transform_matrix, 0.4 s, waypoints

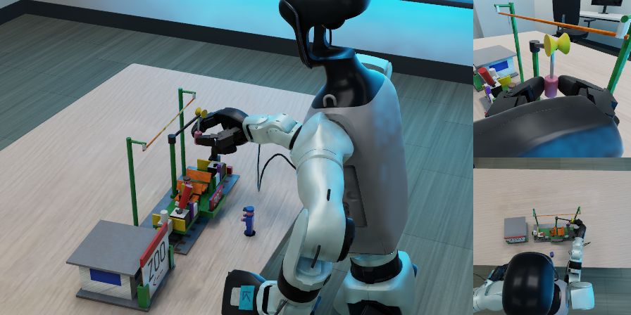R 355 -125 144, 61 77 -17, 79 -62 2, 15, tips -10 70 125, -9 92 122, -47 42 56. L 62 184 60, -6 -82 -57, 100 -7 0, 30, tips 11 60 126, 12 98 130, 46 40 54. Camera -291 1056 861, 37 -79 -50, -91 -42 0
right matrix: 0.089 0.787 0.611 0.355 0.147 -0.617 0.773 -0.125 0.985 0.021 -0.171 0.144; gripper: 0.015; thumb: -0.010 0.070 0.125; index: -0.009 0.092 0.122; middle: -0.047 0.042 0.056
left matrix: 0.040 0.998 -0.057 0.062 0.573 -0.070 -0.817 0.184 -0.819 0.000 -0.574 0.060; gripper: 0.030; thumb: 0.011 0.060 0.126; index: 0.012 0.098 0.130; middle: 0.046 0.040 0.054

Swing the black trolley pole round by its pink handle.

right matrix: 0.158 0.734 0.661 0.374 0.194 -0.679 0.708 -0.126 0.968 0.016 -0.250 0.138; gripper: 0.000; index: -0.009 0.094 0.123
left matrix: 0.047 0.997 -0.055 0.063 0.568 -0.072 -0.820 0.185 -0.822 0.007 -0.570 0.061; gripper: 0.035; thumb: 0.011 0.061 0.126; index: 0.011 0.097 0.129
